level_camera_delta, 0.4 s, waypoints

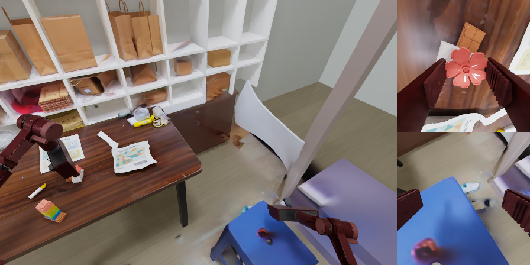R 389 846 430, -3 79 61, 100 4 -1, 92. L -507 637 480, -6 98 18, -64 -18 75, 43. Base. Camera 692, 1 66 75, 100 -1 0

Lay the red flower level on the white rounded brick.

R500500500 L500501497500500500495 B500500500
